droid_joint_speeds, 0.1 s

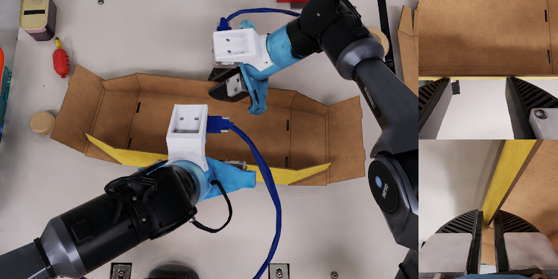R joints 12 124 -94 43 66 -101, 403 -37 203, -6 63 -78, -100 -9 0, 11. L joints -59 96 -71 11 50 -61, 237 -24 247, 31 -21 -93, -8 -98 20, 58. Camera 122 -29 834, 27 1 -96, 0 -100 -1

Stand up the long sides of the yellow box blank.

[-0.01, -0.04, 0.06, 0.02, -0.05, -0.05, 0.89, 0.42, -0.05, 0.04, -0.23, -0.05, 0.86, 0.00]
